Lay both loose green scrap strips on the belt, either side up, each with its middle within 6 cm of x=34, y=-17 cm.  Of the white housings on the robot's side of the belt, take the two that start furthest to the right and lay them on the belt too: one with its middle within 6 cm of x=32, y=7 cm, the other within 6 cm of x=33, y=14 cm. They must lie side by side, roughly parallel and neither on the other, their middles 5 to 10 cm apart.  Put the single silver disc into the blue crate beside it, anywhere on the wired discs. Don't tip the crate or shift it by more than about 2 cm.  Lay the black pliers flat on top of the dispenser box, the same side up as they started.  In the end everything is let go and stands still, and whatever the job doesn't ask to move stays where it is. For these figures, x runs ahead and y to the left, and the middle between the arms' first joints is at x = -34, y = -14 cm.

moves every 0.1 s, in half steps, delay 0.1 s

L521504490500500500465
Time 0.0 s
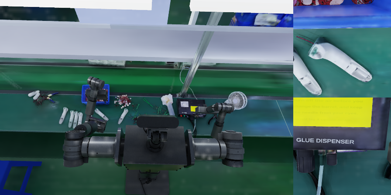C561 R619807386500595531600501498080e631796315 L408807402498600497600502502080e404783345

R494500503 L542506481502500500465
R494500503 L575512466502516498484
L600516456504532498500
L609520451506538497500
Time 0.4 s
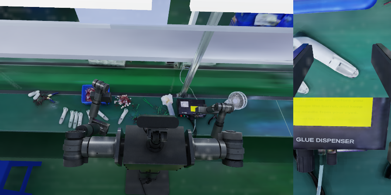C561 R619807386500595531600501498080e631796315 L420808397498600498600502495047e409786342

L611520447504540496500
L605518449504538496500e517520471
L598516454504538496500e506514476
L571514464504522498500
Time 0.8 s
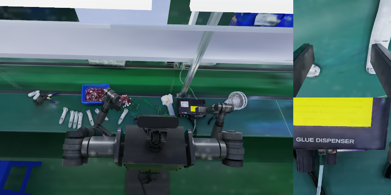C561 R619807386500595531600501498080e631796315 L443812386501600502594500467046e416791336

L557510473502508500500
L531506485
L508500497e494500501
Le488498503
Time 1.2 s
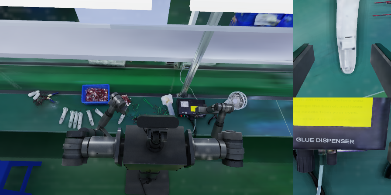C561 R619807386500595531600501498080e631796315 L453814381501600503591500459046e420793333

hold
hold
hold
L508524503504498496500
L516546505508498495500
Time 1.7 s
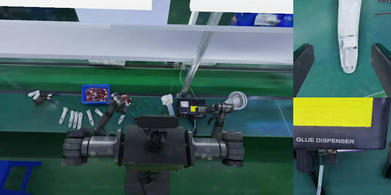C561 R619807386500595531600501498080e631796315 L453815382502600504592500460046e418793332

L508562499508498499500
L504568498506498499500
L499556494
L495540494
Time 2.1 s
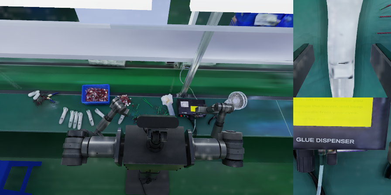C561 R619807386500595531600501498080e631796315 L456826383505599510592499461046e414796325

L498520498500500502460
L498504498500500500460
L500500500500500500474
L500500500500500500474
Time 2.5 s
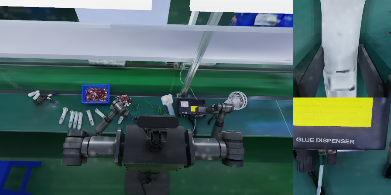C561 R619807386500595531600501498080e631796315 L455830383504599510592500461026e412797322

L500500500500500500474
L500480500
L500462500
L502448502
L504440502
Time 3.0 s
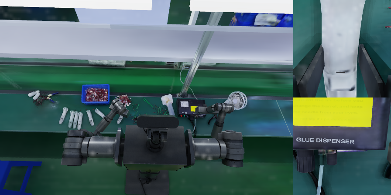C561 R619807386500595531600501498080e631796315 L454826382503600509592501462026e413796324

L506464504
L504490504
hold
hold
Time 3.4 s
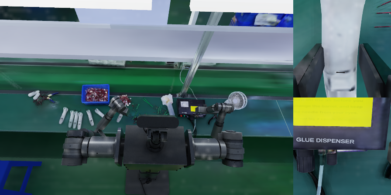C561 R619807386500595531600501498080e631796315 L455819383503599510592501462026e416794329

L498486528
L497470556
L494474598502490500490
L491486630502484500490
L488492637500482500490
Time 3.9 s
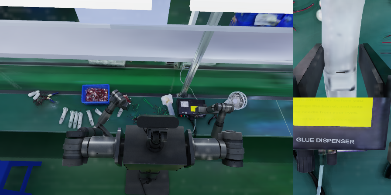C561 R619807386500595531600501498080e631796315 L454816397503599510594500465026e417789339

L488494639500482500490
L488492637500482500490e497428586
L490492638500482500490e499418586
L496492638502482502490
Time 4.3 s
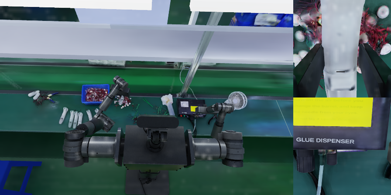C561 R619807386500595531600501498080e631796315 L453816426503600509597499478026e419775356

L508490637502480502490
L526506617500482502490
L542520600500486500490
L531542561500490500490
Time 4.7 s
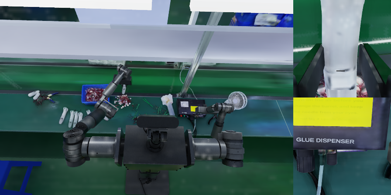C561 R619807386500595531600501498080e631796315 L456819453500599511600501491026e426756371

L514554529500490502490
L505550510e517460515
L504534504e507468513
L494516505500502502517
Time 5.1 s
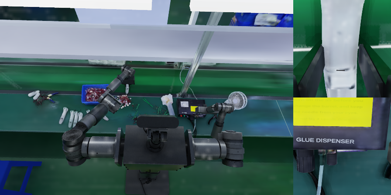C561 R619807386500595531600501498080e631796315 L460829459500599510600500497026e433744376

L494502501500500502517
L498498500500500500510
hold
hold
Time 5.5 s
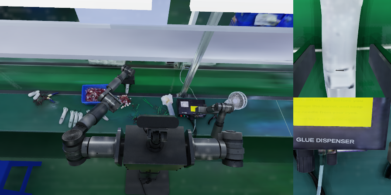C561 R619807386500595531600501498080e631796315 L459830460500599511600500496043e433742377

hold
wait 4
L497476492
L493448483
L479448442500482498500
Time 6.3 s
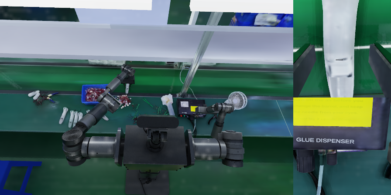C561 R619807386500595531600501498080e631796315 L459826459500599510600500496043e430746376

L466452401498464498500
L462478378498460498500
L463498372498460498500e448600425
L463502370498460496500e456588424
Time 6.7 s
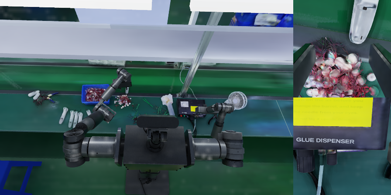C561 R619807386500595531600501498080e631796315 L452816438498600509597500523043e420766365

L453500372496460498500
L442500377496460498500
L431500386498460498500
L415500396496458498500
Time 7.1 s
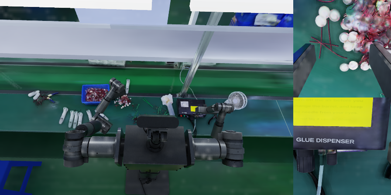C561 R619807386500595531600501498080e631796315 L441815411497600506585499552043e413782349

L404498405496458498500
L401496417498460498500
L404498426498462498500
L423498443498476500500
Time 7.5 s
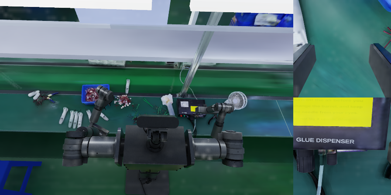C561 R619807386500595531600501498080e631796315 L421814392498600503565499576043e407790335

L441498457498490500500
L468500477
L490502495
hold
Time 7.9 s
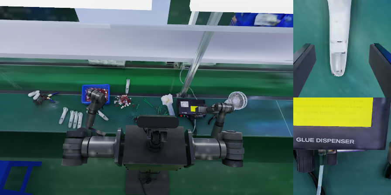C561 R619807386500595531600501498080e631796315 L410814385497600502558500582043e402793328

hold
L498524498504504504500
L494550496505508506500
L493566489503508508500
L495570492503506508500
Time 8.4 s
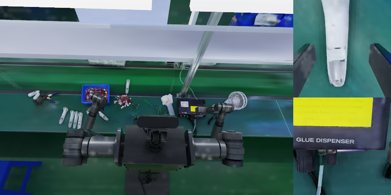C561 R619807386500595531600501498080e631796315 L410820385495600505561499579043e400795323

L499556490
L497540492
L498520496498500500460
L498506498500500500460e510504495
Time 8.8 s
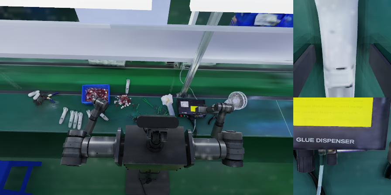C561 R619807386500595531600501498080e631796315 L409830384492599507563500578035e398797315

L500502500500500500474e510502497
L504502498500500500474
L500500500500500500475
L500482500
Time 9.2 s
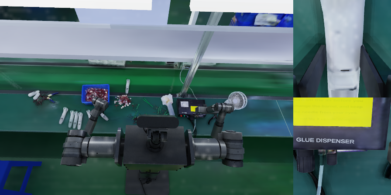C561 R619807386500595531600501498080e631796315 L409831384492599507563500578026e399797315

L500462500
L502448504
L502440504
L502462504
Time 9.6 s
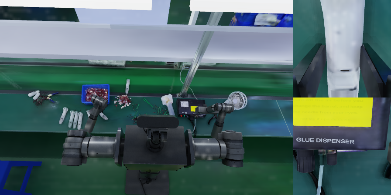C561 R619807386500595531600501498080e631796315 L408823383491599505563501578026e399796319

L501490506
hold
hold
L503468506
L507438511
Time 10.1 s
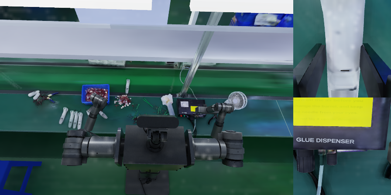C561 R619807386500595531600501498080e631796315 L409819384491599506563501578026e401794323

L530428545502514500490
L554426573502528498490
L564452594502534498490
L571482606502534500490
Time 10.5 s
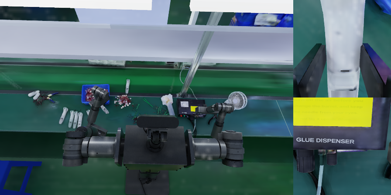C561 R619807386500595531600501498080e631796315 L416806394493600507573500569026e405788338

L561494612502532502490
L550494617502532500490
L538496620500532500490
L530494621500532502490e496424576
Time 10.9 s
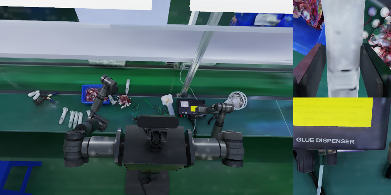C561 R619807386500595531600501498080e631796315 L429805418495599509588500547026e408777354

L528494623500532502490
L526496623500532502490
L526518617502530500490
L527540609502530500490
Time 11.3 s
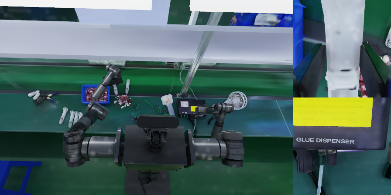C561 R619807386500595531600501498080e631796315 L436807445498599510597500523026e409760368

L519562578500528502490
L514578549498526502490
L510576527498520502490
L505566510498514502490
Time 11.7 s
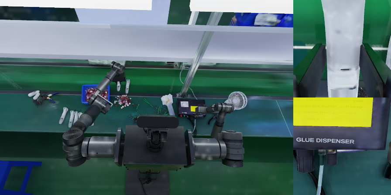C561 R619807386500595531600501498080e631796315 L440822460500599510600500501026e416749376

L505548506500508500490
L502532502
L502516500500500500518
L500504500500500500518
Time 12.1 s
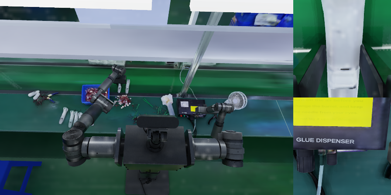C561 R619807386500595531600501498080e631796315 L441831461500599510600500497029e419747376

L500500500500500500510
hold
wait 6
L499476494
L497450488
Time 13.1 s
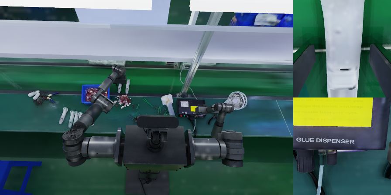C561 R619807386500595531600501498080e631796315 L441830461500599510600500496044e419747376

L492452479498530502482
L490460471498560504482
L487472465498566504495
L483480460496568504500
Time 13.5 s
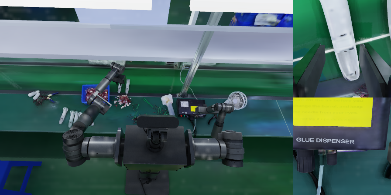C561 R619807386500595531600501498080e631796315 L440820456502600509594501467027e412750375

L483486458496570504500
L482490456498570504500
L482494454497572506500
L482498454496572506500
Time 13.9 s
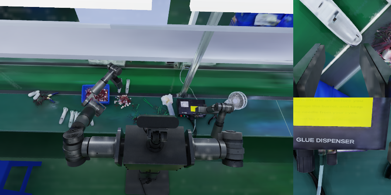C561 R619807386500595531600501498080e631796315 L438816446502600505562502421027e403753372

L482502454496570504500
L482504456496570504500
L482518456498544504500
L484528456500516502500
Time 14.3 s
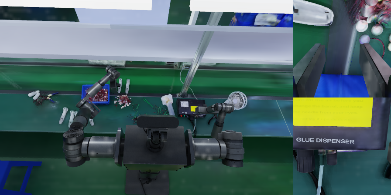C561 R619807386500595531600501498080e631796315 L435817437501600501514501401027e394755370

L490520471500506502500
L495508492
hold
hold
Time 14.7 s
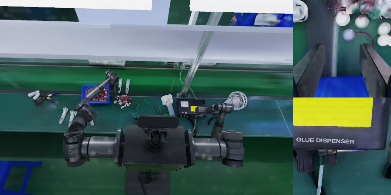C561 R619807386500595531600501498080e631796315 L434821432500600500509500400027e391758366

hold
L499526492500510500500
L499552486500522500500
L497554488498512500500
L497544494
L500528496
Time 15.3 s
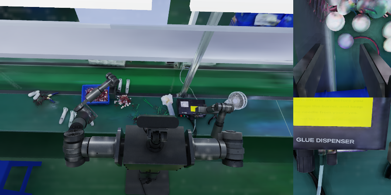C561 R619807386500595531600501498080e631796315 L433829430500600500500500400027e390761364

L500518496
L500512498
L500510500
L500504500
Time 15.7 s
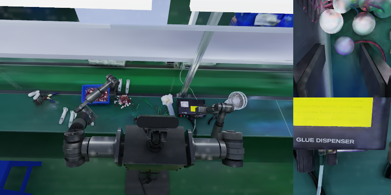C561 R619807386500595531600501498080e631796315 L433832430500600500501500400027e390762363

hold
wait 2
L500502500500500500495
L500500500500500500495
L500500500500500500492
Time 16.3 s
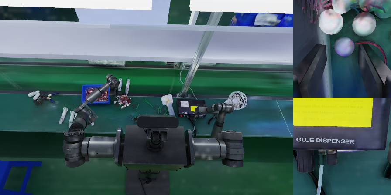C561 R619807386500595531600501498080e631796315 L433833430500600500501500400025e390762363

L500502496500500500492
L500500498500500500492
L500500500500502500492
L500500500500500500494
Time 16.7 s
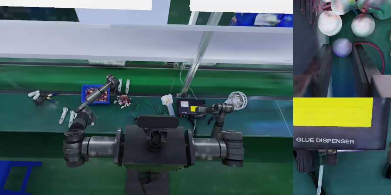C561 R619807386500595531600501498080e631796315 L433833430500600500500500400015e390762363

L500500500500500500495
L500500500500500500495
L500474500500500500506
L500448500
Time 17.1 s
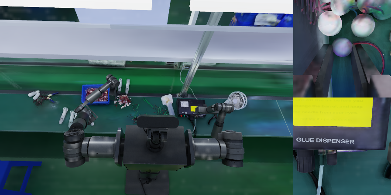C561 R619807386500595531600501498080e631796315 L433832429500600500500500400014e390762363

L500430504
L500420504
L500452504
L499486506
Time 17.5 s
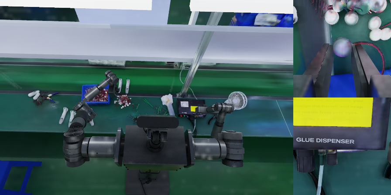C561 R619807386500595531600501498080e631796315 L434819429500600500499500400014e389758366

hold
hold
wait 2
L494474501500496500500
L488448503500494500500
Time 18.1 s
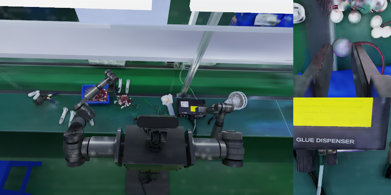C561 R619807386500595531600501498080e631796315 L433817430500600500500500400014e389757366

L456448524500478500500
L422458544500460500500
L400476520502454500500
L390492493502454500500
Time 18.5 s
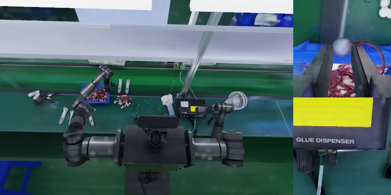C561 R619807386500595531600501498080e631796315 L422808434500600500521500402014e385753367

L396510477500460500500
L408516472500464500500
L434532478498472502500
L457544486498478502500
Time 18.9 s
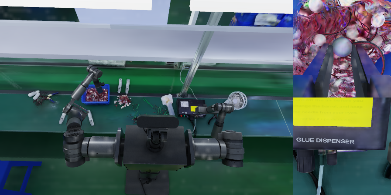C561 R619807386500595531600501498080e631796315 L402810431500600500549500413014e374755360

L479538492500482500500
L490530495500488500500
L496516498
L500506498
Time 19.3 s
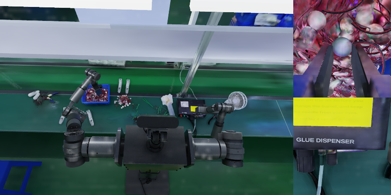C561 R619807386500595531600501498080e631796315 L398816429500600500558500419014e372758356

hold
hold
L500500500500500500516
L498500500500500500516
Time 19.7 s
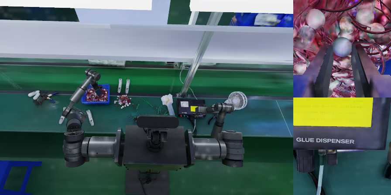C561 R619807386500595531600501498080e631796315 L398817429500600500558500419020e372758356

L498500500500500500505
hold
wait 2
L500472500
L500446500
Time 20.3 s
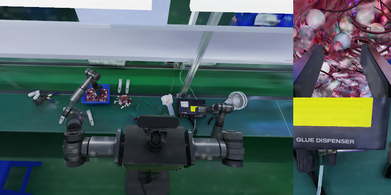C561 R619807386500595531600501498080e631796315 L398816429500600499558500419030e372758357

L502436504
L500434504
L500460504
L500488504
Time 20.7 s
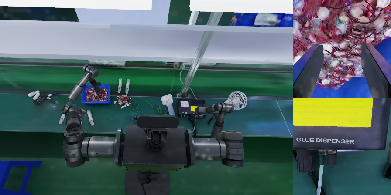C561 R619807386500595531600501498080e631796315 L398805429500600500558500419030e372754359

hold
hold
R473502508500500500460
R446502515500500500460
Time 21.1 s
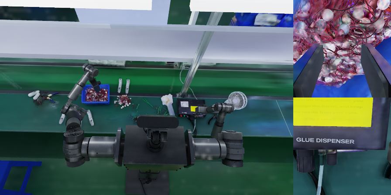C561 R618807386500595531600501498070e629796316 L398803429500600500558501419030e372753359

R405504526496486500466
R377506536492472497481
R366502541492468497493
R364502541492468497500
